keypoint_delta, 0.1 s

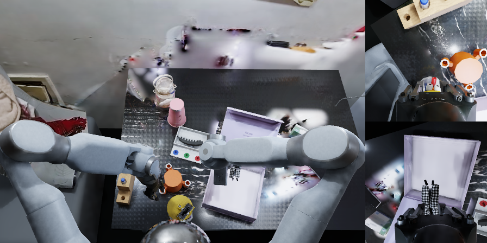R 215 1158 450, 34 91 22, -93 31 17, 27. L -73 1219 352, 16 98 -9, 48 0 88, 35. Camera 1344, 1 87 49, 100 -1 0

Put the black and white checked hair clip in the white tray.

R489489519468508517518491503 L500500500502500504498500496
